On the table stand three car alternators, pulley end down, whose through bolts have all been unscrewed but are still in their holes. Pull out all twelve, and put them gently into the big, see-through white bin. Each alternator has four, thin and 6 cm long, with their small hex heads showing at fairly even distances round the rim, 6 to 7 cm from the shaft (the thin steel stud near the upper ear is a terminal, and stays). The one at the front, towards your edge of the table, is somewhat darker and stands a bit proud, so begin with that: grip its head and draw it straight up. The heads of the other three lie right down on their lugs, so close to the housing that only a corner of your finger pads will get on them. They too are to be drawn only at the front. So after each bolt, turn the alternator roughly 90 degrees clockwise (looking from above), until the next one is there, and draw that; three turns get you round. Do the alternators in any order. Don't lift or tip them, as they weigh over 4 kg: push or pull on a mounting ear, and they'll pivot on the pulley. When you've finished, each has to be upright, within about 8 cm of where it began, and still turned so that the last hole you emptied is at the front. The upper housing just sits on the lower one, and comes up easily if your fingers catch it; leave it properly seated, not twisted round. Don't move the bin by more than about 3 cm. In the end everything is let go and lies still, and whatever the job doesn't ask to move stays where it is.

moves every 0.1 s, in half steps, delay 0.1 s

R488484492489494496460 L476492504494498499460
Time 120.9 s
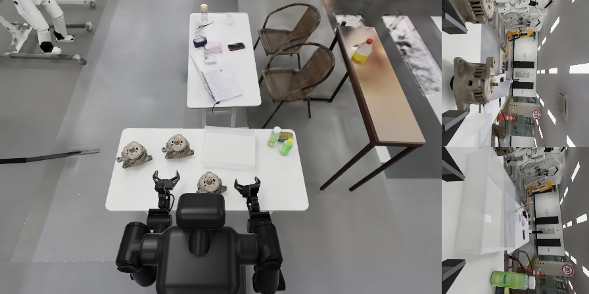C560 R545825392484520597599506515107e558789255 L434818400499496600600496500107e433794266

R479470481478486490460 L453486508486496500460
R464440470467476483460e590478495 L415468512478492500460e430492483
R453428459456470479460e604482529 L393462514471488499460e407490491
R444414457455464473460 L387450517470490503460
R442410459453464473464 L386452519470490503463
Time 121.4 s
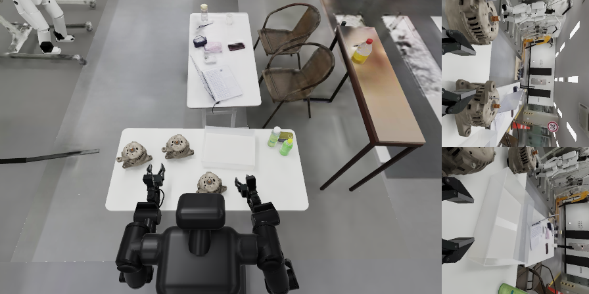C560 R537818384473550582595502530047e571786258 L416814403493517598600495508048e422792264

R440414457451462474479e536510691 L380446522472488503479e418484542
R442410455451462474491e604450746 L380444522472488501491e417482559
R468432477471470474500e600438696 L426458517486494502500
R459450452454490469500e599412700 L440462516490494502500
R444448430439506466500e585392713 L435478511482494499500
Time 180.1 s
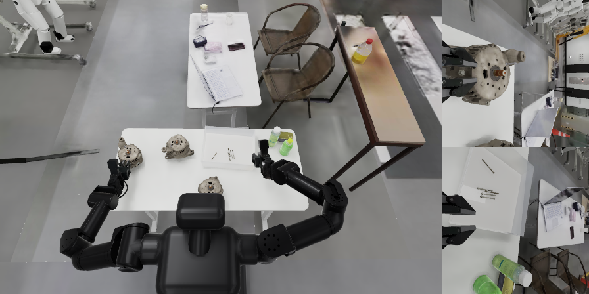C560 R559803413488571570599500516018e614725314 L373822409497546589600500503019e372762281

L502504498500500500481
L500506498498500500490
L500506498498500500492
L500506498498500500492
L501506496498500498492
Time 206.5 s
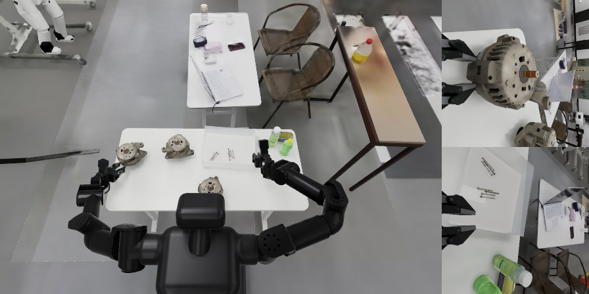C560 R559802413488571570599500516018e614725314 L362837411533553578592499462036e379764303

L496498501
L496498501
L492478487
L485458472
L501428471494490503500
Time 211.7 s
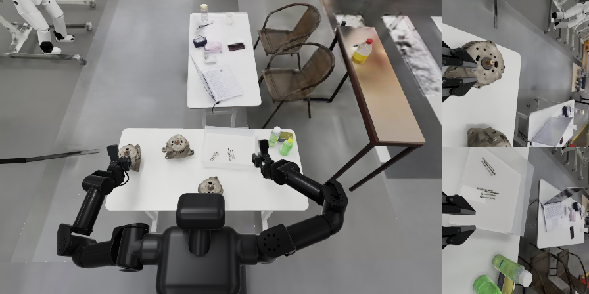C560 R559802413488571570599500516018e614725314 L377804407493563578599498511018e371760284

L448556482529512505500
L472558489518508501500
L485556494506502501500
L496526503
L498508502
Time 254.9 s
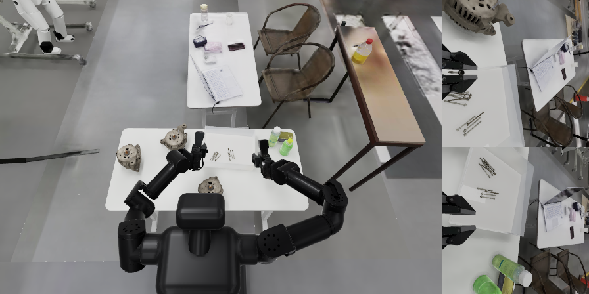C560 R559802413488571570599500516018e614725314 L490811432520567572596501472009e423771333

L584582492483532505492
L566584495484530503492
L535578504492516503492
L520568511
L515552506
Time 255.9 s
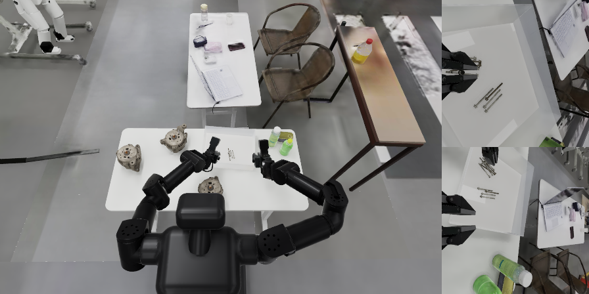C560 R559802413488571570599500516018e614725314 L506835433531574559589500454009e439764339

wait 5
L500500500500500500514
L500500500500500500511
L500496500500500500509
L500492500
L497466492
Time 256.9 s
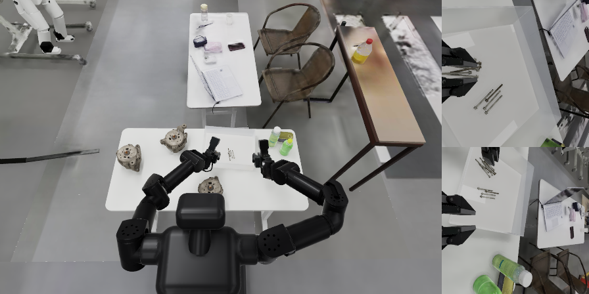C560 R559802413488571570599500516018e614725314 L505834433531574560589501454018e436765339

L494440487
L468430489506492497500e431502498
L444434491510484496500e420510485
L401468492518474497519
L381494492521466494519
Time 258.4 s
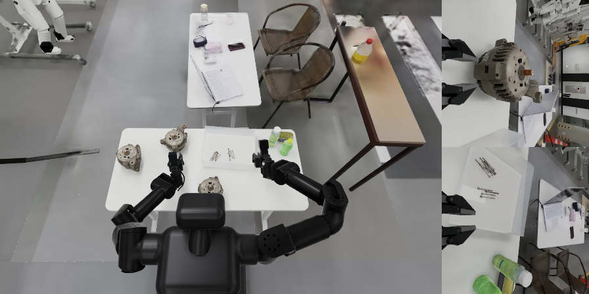C560 R559802413488571570599500516018e614725314 L441834428487543589599500514037e406782311

hold
hold
L504500499
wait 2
L501508516
L497516533500498500500
L496512535
L497506531
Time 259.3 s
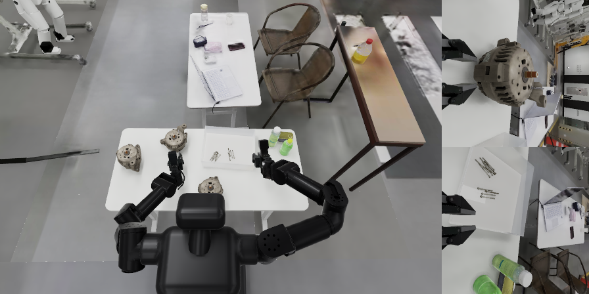C560 R559802413488571570599500516018e614725314 L440837431486544589599500516037e409782312

L497502521
L498500512
L499498506502500500475
L500498502502500500475
L500498500500500500482
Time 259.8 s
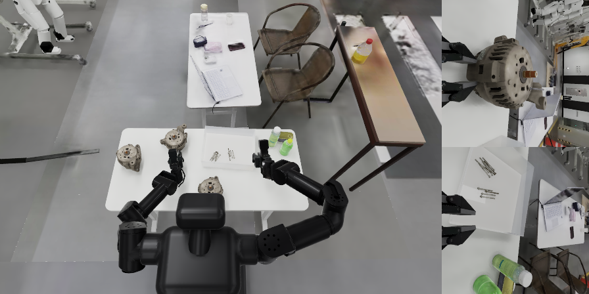C560 R559802413488571570599500516018e614725314 L440838434486544589599500516027e412782315

L498500500500500500488
L498500500500500500488
L498500500500500500488
L498498498500504500490
L495500495500508500490
L492500491502512500490
L492500487502514502490
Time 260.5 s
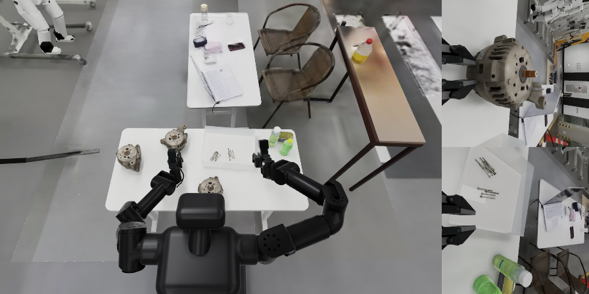C560 R559802413488571570599500516018e614725314 L439838434490544589599499512024e410781314

L491500485500516502490
L491500483500520500490
L491500481500522500490
L491500481500524502490
L491500481500526502490
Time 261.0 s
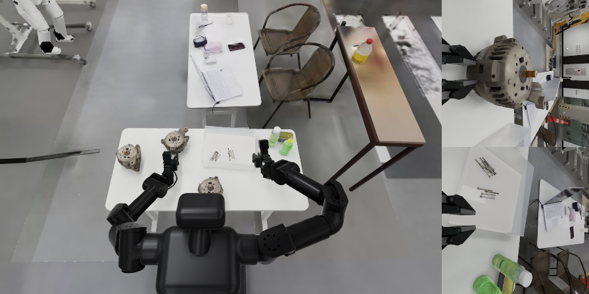C560 R559802413488571570599500516018e614725314 L437838431504544590600499496024e401779311

L488500480500526500490
L490500479500528500490
L491500481500528500490
L491500483500528502490
L489500484500528502490
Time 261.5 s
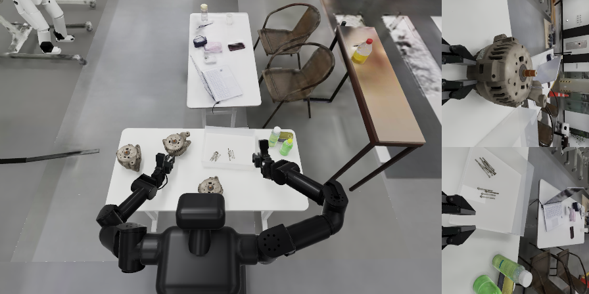C560 R559802413488571570599500516018e614725314 L434838427525544586596499472024e392774308

L489500486500526500490
L489500486500526500490
L490500488500524502490
L490500488500524502490
L492502489500522500490
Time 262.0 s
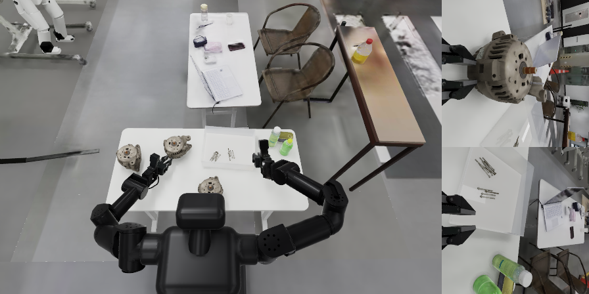C560 R559802413488571570599500516018e614725314 L431837423546544577586499450025e388771309

L493502493500518500490
L495502495500514502490
L497502494500512502490
L499502494500508500514
L501502496500504500514
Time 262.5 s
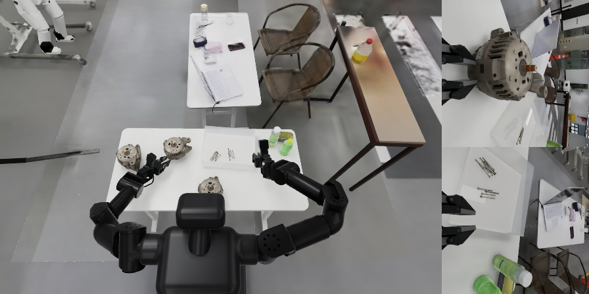C560 R559802413488571570599500516018e614725314 L430837422554544572580500441025e387770310

L502502498500500500511
hold
hold
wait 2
L492482487
L483462474
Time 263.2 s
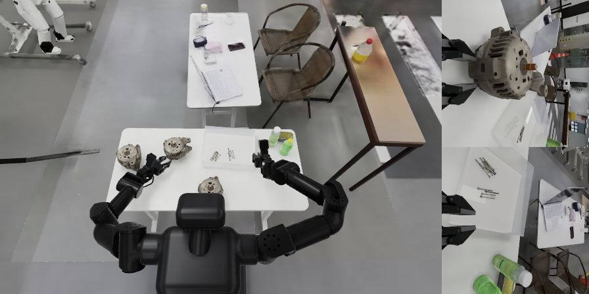C560 R559802413488571570599500516018e614725314 L430837422554544572580499440037e386769309

L492430465496492503500
L512404462491484506500e433446451
L537388478489482504463e453452472
L542388499489478504463
L537412514492484503474
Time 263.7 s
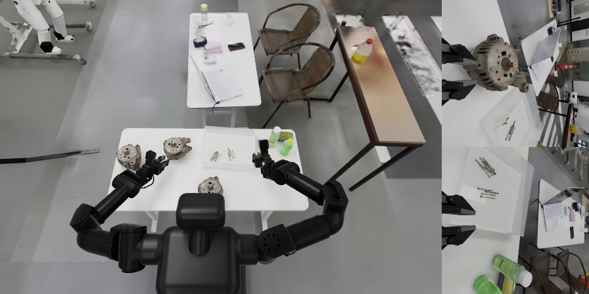C560 R559802413488571570599500516018e614725314 L432818415542551575588497452016e374759302

L528432522496490503494
L511468514
L508482509
L500496502
hold
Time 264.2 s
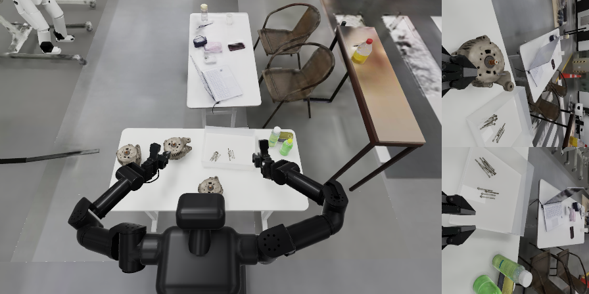C560 R559802413488571570599500516018e614725314 L437808417537554575591497458000e377758308

hold
L515498530496492501500
L530496560492484503500
L557486598489476504500
L569484620485470505500
L583480630482466503500
L581480630481464505500
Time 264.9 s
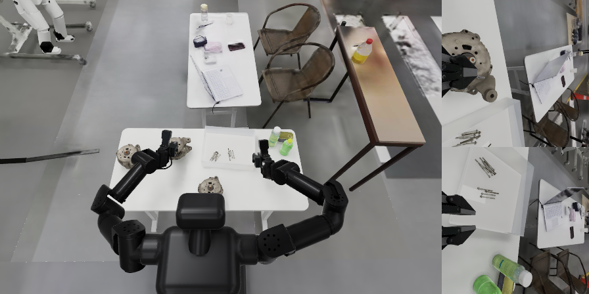C560 R559802413488571570599500516018e614725314 L446809437517565574598498479000e394762325

L571490608484472503500
L559498587490480502500
L529530552494488503500
L516552524
L498558502
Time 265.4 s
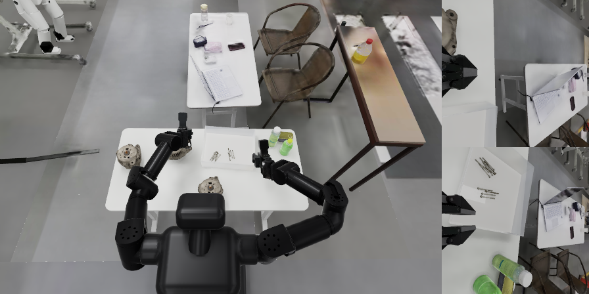C560 R559802413488571570599500516018e614725314 L459812458502572569600499498000e426754345

L499548492
L505526481500498500500
L511514468
L514504451498494500500
L516508437496492501500
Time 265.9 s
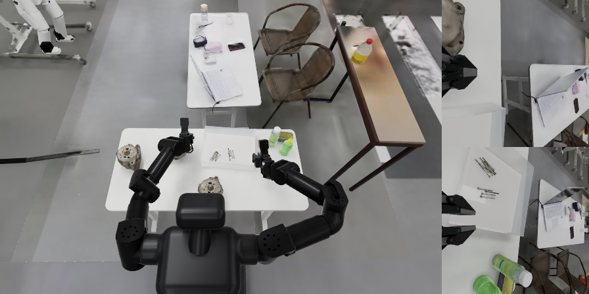C560 R559802413488571570599500516018e614725314 L460818454499572569600500501000e427758343

L514514425494492499500
L506520418492492499500
L492522416492492499500
L482522416494492499500
L468520418494490501500e451534449
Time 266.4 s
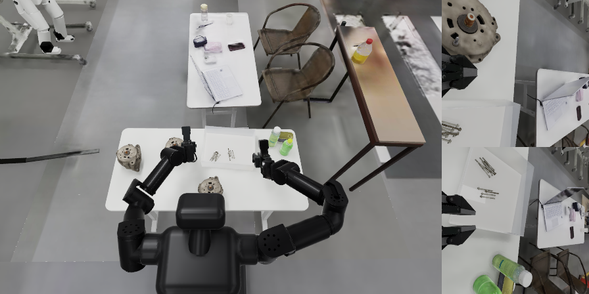C560 R559802413488571570599500516018e614725314 L462817435494574567600499510000e418770332

L460520422494490501500e451528449
L463514437494492503500
L469512446496492501500
L473506462498494500500
L471506470498494502500
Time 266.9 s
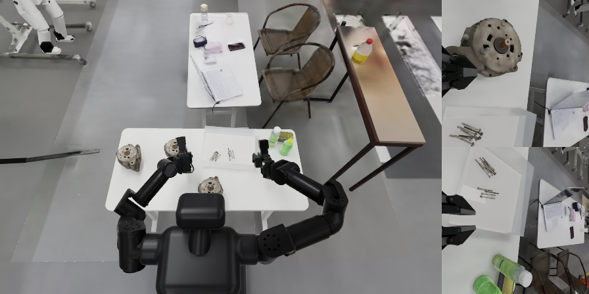C560 R559802413488571570599500516018e614725314 L457819421491576564599498515000e410776323

L488482480
L509458482
L502438489508504501500
L489430494514508500500
L439454498527514504519
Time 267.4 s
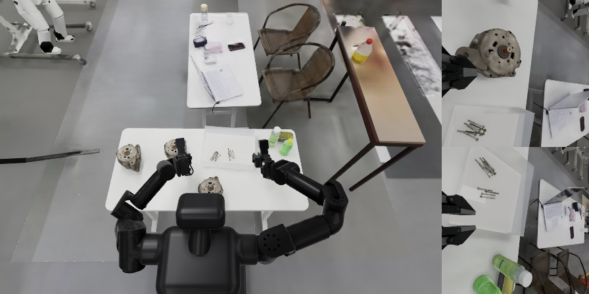C560 R559802413488571570599500516018e614725314 L456808416491574567599499515000e403776317

L409478501539520504519
L398520495537518506515
L414544492536518506500
L450560492521514505500
L475568494507506503500
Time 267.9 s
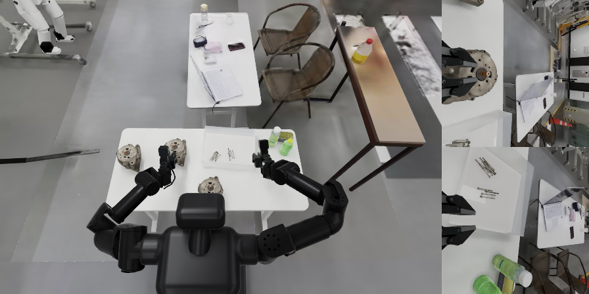C560 R559802413488571570599500516018e614725314 L438808418502549587600499499018e387772304

L494540499e510516486
L500516498e509512490
hold
hold
hold
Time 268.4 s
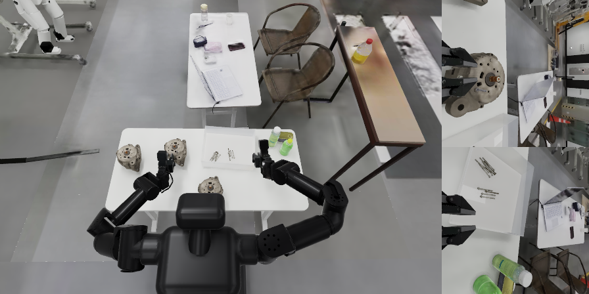C560 R559802413488571570599500516018e614725314 L436815418502547588600499497018e387774300

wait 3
L508516509502510500500
L517534515502520502500
L508540511498512502500
L503532506
L503518504
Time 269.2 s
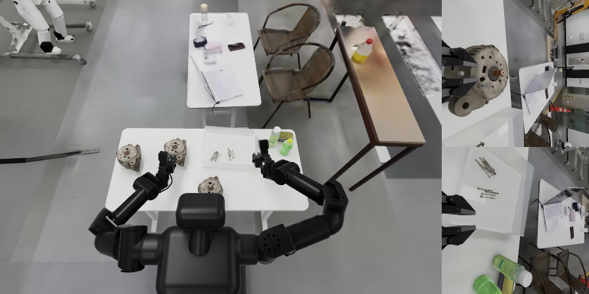C560 R559802413488571570599500516018e614725314 L438820420510547588599500488018e388775301

L502512500
L500504500
L500504500
L500504500500502500482
L500504500500502500482
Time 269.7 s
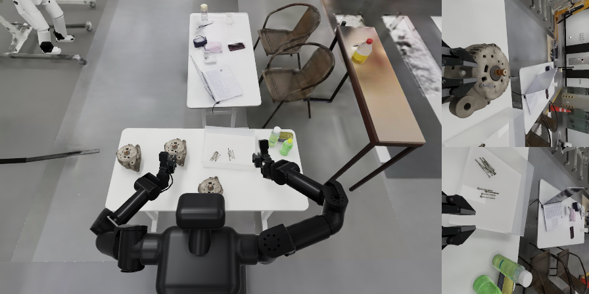C560 R559802413488571570599500516018e614725314 L439822420511546588599500488014e389775301

L498504498500500500490
L496504499500500500492
L498504498498500500492
L498504498498500502492
L500496498
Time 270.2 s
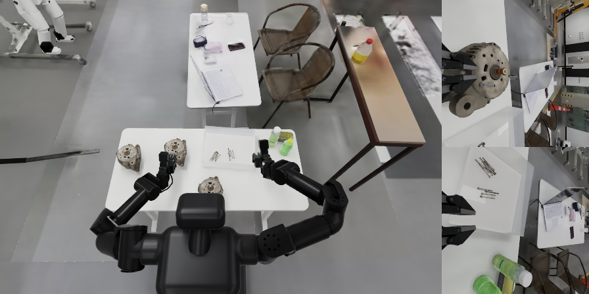C560 R559802413488571570599500516018e614725314 L439822420511546588599499488009e389775301

L502486498
L500464500
L500446500
L498426502
L496416503
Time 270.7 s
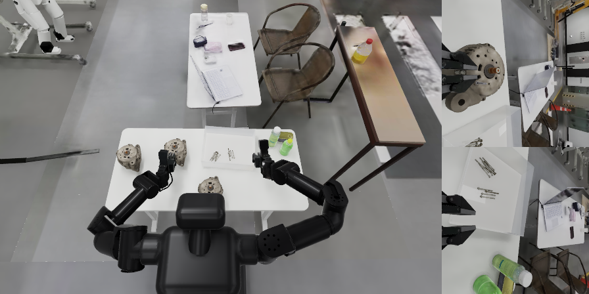C560 R559802413488571570599500516018e614725314 L439814419511547587599500488009e387773302

L497414505
L497418505
L495450505
L495478505e502502500
L496498501e503506495
